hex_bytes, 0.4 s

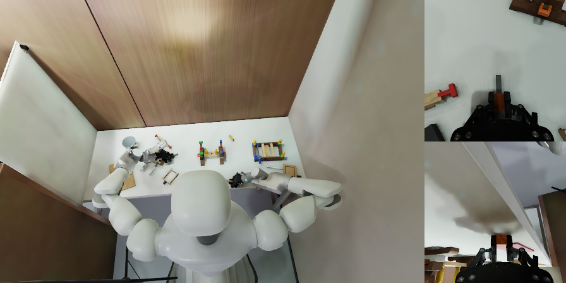R 83 1282 499, -54 82 19, -34 0 -94, 14. L -294 1282 678, 68 65 35, 46 0 -89, 14. Camera 1298, -2 85 52, 100 3 0

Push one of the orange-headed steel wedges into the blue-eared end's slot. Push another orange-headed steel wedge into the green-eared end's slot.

7C78007B1800800800FFF84E8037C57FD8047FAFFF
